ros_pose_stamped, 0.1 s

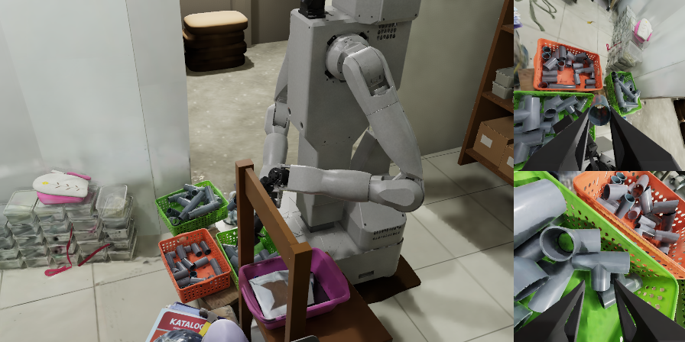R 391 105 66, 64 26 -73, 61 -74 27, 44. L 408 110 311, 66 -37 -65, 1 -86 50, 30. Base. Camera 790 1456 1411, -27 -78 -56, -95 32 0
right_pose: {position: {x: 0.3913, y: 0.1050, z: 0.0659}, orientation: {x: 0.857, y: 0.358, z: 0.370, w: 0.006}}
right_gripper: {position: 0.0445}
left_pose: {position: {x: 0.4080, y: 0.1097, z: 0.3107}, orientation: {x: 0.904, y: 0.097, z: 0.338, w: 0.242}}
left_gripper: {position: 0.0296}
base: {forward: 0.0000, left: 0.0000, turn_left: 0.000}

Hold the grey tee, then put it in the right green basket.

right_pose: {position: {x: 0.3956, y: 0.1009, z: 0.0563}, orientation: {x: 0.858, y: 0.358, z: 0.369, w: 0.006}}
right_gripper: {position: 0.0444}
left_gripper: {position: 0.0000}
